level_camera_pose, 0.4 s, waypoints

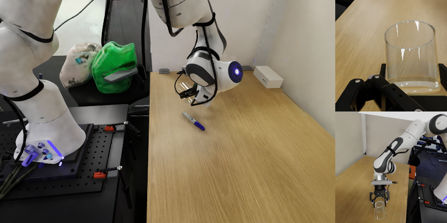R 100 485 728, -33 67 66, 89 0 45, 75. Camera 529, 0 63 77, 100 1 0
R525621432467567566589500545075

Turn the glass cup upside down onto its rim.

R525621433466568565589500546035
